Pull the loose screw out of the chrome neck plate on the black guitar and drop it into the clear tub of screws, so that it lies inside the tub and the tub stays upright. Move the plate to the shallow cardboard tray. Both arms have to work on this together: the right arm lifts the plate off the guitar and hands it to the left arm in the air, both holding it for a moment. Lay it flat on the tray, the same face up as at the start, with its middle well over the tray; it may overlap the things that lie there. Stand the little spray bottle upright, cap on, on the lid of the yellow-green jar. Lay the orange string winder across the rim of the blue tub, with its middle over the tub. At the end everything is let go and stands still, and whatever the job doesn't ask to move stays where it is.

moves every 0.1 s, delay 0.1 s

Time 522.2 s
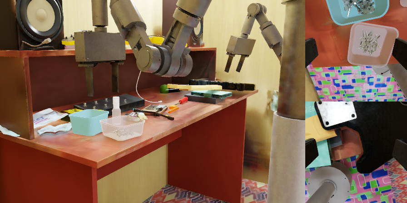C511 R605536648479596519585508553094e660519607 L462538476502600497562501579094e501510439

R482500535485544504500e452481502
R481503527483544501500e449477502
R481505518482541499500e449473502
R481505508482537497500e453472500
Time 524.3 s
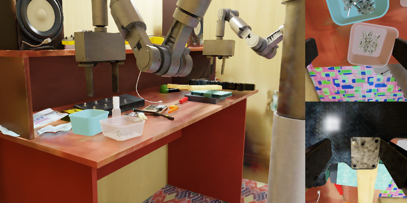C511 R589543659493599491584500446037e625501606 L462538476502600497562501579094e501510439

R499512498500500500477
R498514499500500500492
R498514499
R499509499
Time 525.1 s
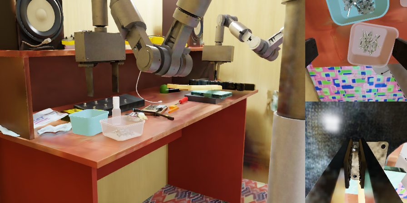C511 R588548658493599491584501446006e625502605 L462538476502600497562501579094e501510439

R500501500500500500494
R501487502
R501474503
R502470503
R502471503
R501483502
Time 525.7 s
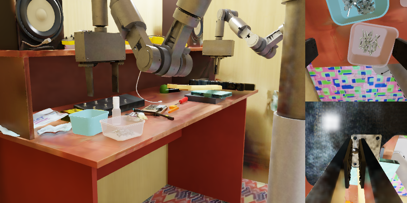C511 R588538658493599489584500446006e624499607 L462538476502600497562501579094e501510439

R500495501
hold
hold
R497500499e500501499
R488499495501500502494e499501496
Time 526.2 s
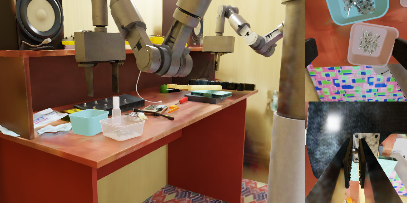C511 R588536659493599490584501446006e623498608 L462538476502600497562501579094e501510439

R475498488501501505494e498503492
R463496480501502507494e497504490
R453494472500502508494e495504487
R446492462499501510494e494505484
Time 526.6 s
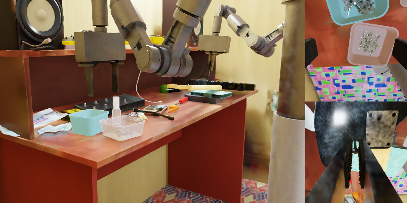C511 R574534652484598492582509443006e622499605 L462538476502600497562501579094e501510439

R441490452497501512494e495506482
R440488441495501512494e495506481
R442485432493501512494e495506480
R445482423490501511494e495505479
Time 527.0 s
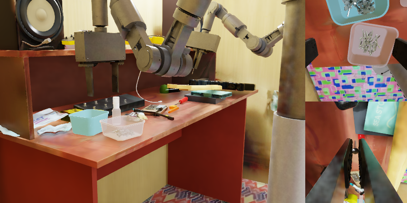C511 R545528623464592484577519439006e619502596 L462538476502600497562501579094e501510439

R451480416487500510494e495505479
R459478412485499509494e496505480
R468478411484498507494e497505480
R477478414484497505494e497504481
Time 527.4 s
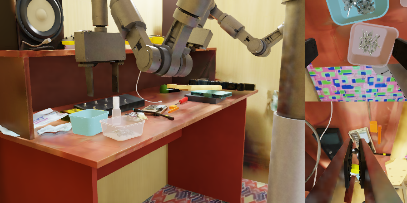C511 R529519587454581464575514436006e618504588 L462538476502600497562501579094e501510439

R485479420485498503494e497503483
R492481430487498501494e498503486
R497484442489497500494e498502489
R500488458491498500494e499501492
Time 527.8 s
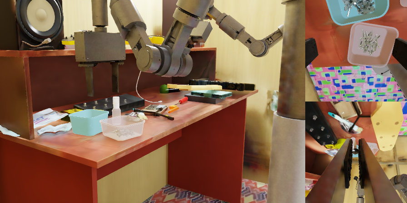C511 R526512560454572448577503436006e617505583 L462538476502600497562501579094e501510439

R501493476495499500494e499501495
R500497491e499500498
hold
hold
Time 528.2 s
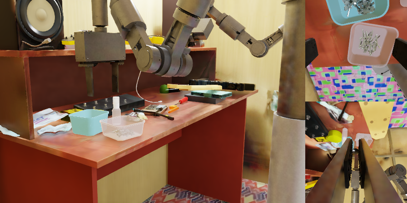C511 R526511556455571446577501437006e617505581 L462538476502600497562501579094e501510439

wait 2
L500500506502503500500e500500500
L502498524506512501500e498498502
L507496548512524501500e497497503
L515492568517534502500e495495505
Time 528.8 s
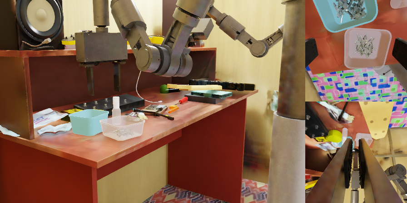C511 R526511556455571446577501437006e617505581 L463537487501600506575495566094e500509440

L528486580521541502500e494494506
L543479586524545502500e494493507
L558473586526546502500e494493507
L570468578526545501500e493493507
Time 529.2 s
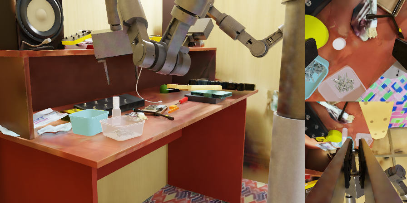C511 R526511556455571446577501437006e617505581 L485527526516590540599486493094e497506443

L576464565526541500500e494493507
L575464550524536500500e495494506
L567468535520529499500e496494505
L552474523515521498500e497495504
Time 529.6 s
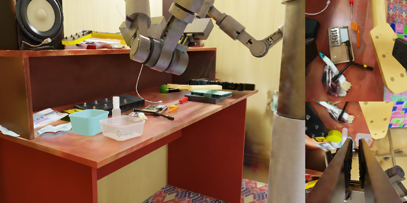C511 R526511556455571446577501437006e617505581 L514513546540574554583497444094e496504445

L531484512509512499500e498497502
L512494504504505500500e499499501
L502499500
hold
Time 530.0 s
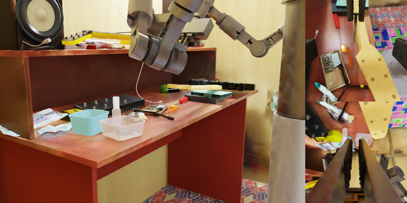C511 R526511556455571446577501437006e617505581 L520510548544571555578500437094e496503446

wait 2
L506506508e505502504
L517518521e514507511
L519520523e516508512
L511511512e509504506
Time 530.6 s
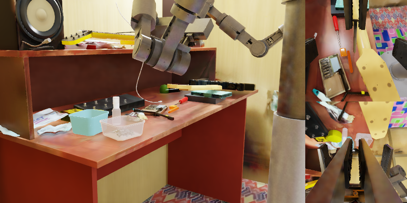C511 R526511556455571446577501437006e617505581 L526515555545570555577500436094e498505448

L503503503
hold
hold
hold
L500500500500500500460
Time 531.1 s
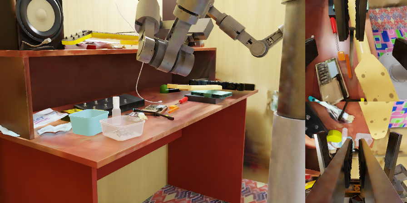C511 R526511556455571446577501437006e617505581 L526515555545570555577500436085e500505450

L499500500500500500460
L500500500500500500460
L500500500500500500460
L500500500500500500460
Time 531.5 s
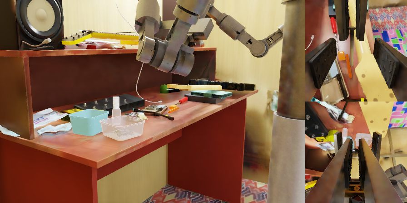C511 R526511556455571446577501437006e617505581 L526515555545570555577500436028e500505450

L500500500500500500472
L500500500500500500490
hold
hold
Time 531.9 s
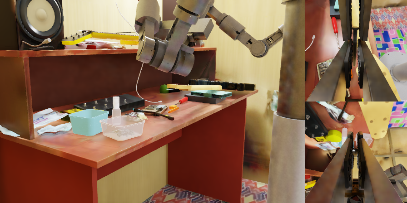C511 R526510556455571446577501437014e617505581 L526515556545570556578501437005e500505450

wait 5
R500500500500500500540
R500500500500500500540
R500500500500500500540
R500500500500500500520
R500500500500500500507
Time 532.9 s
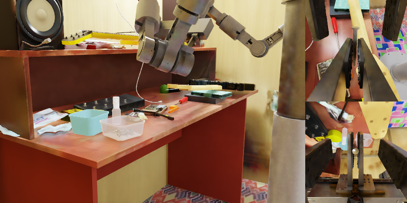C511 R526510556455571446577501437063e617505581 L526515556545570556578501437005e500505449

hold
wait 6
L494503496e500501497
L478512485499499503496e501506490
L459524470497498506496e503511480
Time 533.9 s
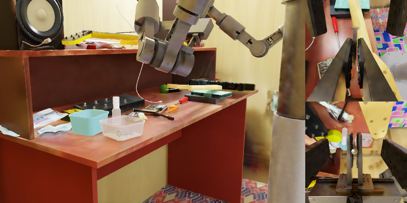C511 R526510556455571446577501437063e617505581 L522518553544571555578501437005e500507446

L444535454495498507496e506515472
L436542437494498507496e508518465
L436546422492498508496e510518460
L441547410490499507496e512517459
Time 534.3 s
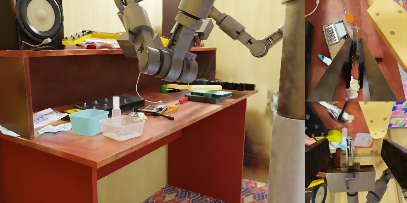C511 R526510556455571446577501437063e617505581 L496534528534580550578506438005e503513434

L450544404489499506496e513515460
L462538406489499504496e513512462
L474529416490500502496e511509467
L484520434493501501496e509506475
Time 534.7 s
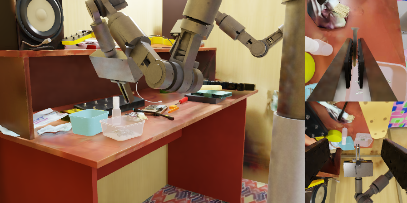C511 R526510556455571446577501437063e617505581 L478551487528589536578501437005e508519419

L492512460496500501496e506504485
L497505485e503502494
L500501497
hold
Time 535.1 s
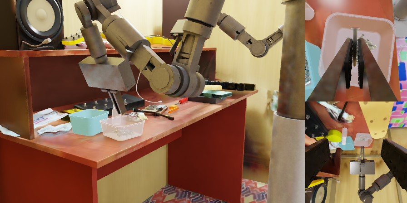C511 R526510556455571446577501437063e617505581 L476553479527590534578500438005e510520414

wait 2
L499506499
L499512497
L499513497
L500509498
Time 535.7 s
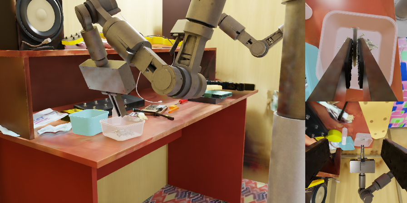C511 R526510556455571446577501437063e617505581 L476557479527590534578501437005e511520413

L500509498
L499512498
L499513497
L499507498500500500516
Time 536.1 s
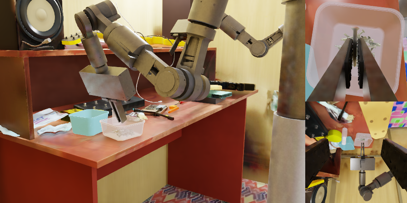C511 R526510556455571446577501437063e617505581 L476561478527590534578501437005e512521411

L500502500500500500516
L500500500500500500507
hold
hold
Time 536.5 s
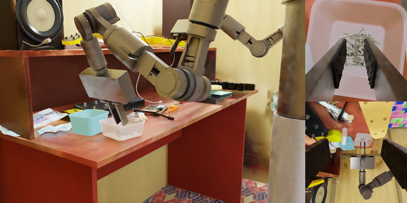C511 R526510556455571446577501437063e617505581 L476562478527590534578501437020e512521411

hold
L500488500500500500530
L500477500500500500530
L498467507500500500530
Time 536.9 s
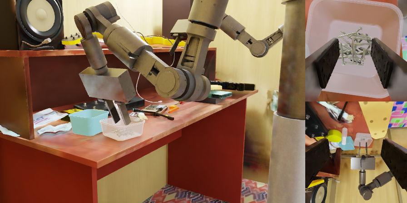C511 R526510556455571446577501437063e617505581 L476558477527590533578500437051e511520413

L498461512500500500518e485490526
L498467514500501500505e487491526
L498476513
L499487507
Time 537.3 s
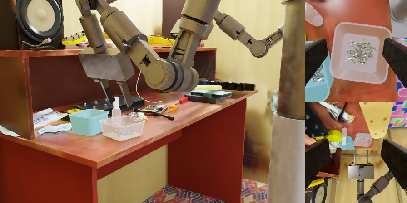C511 R526510556455571446577501437063e617505581 L475544482527591533578500437069e506517420

L500496502
hold
hold
R502504506501499499500e501500506
R507513524506498499500e507501523
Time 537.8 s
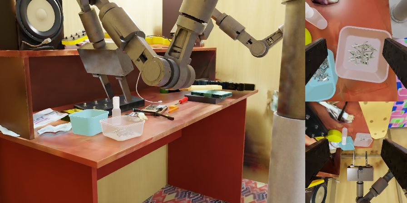C511 R526510555455571446578501437063e618505585 L474543482527591533578500437069e505516421

R514525548512497498500e515501543
R524535571517497496500e525499561
R535541590520496494500e535495574
R548544605520496492500e545489580
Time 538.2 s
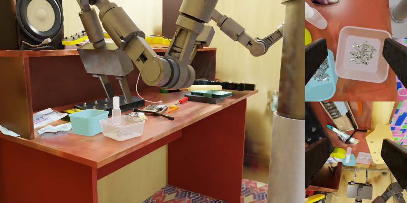C511 R536524582462584461582511443063e628504605 L474543482527591533578500437069e505516421

R561542614519498489500e554483580
R572537616517499487500e560477575
R580530610514500486500e563474566
R582523597510502487500e563473554
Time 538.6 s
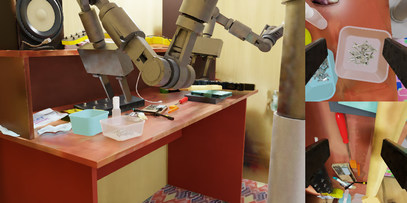C511 R569542633482597484586508449063e653495636 L474543482527590533578500437069e505516421

R576515579507503489500e557475540
R562509558505503491500e544480527
R538505534502502494500e526488515
R515502513e510495505
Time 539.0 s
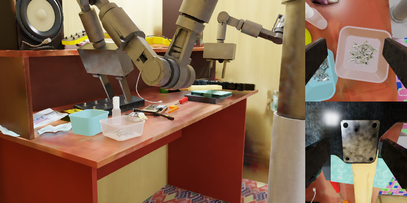C511 R591545654492599490584501446063e668489648 L474543482527590533578500437069e505516421

R503500502
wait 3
R500503500
R499505499
R500506499501500500500
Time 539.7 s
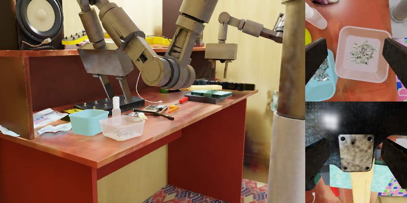C511 R591546654492599490584501446063e669489648 L474543482527590533578500437069e505516421

R500507499e498511492
R500507499e497513490
R499507498501499500500
R500505499
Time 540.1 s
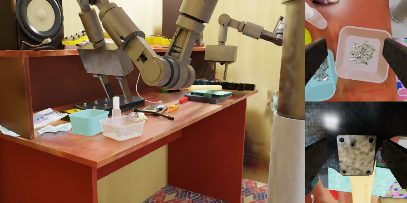C511 R591549654493599491584502446063e669492646 L474543482527590533578500437069e505516421

R500503500
R500502500
R500502500e497508493
R500503500e496509492
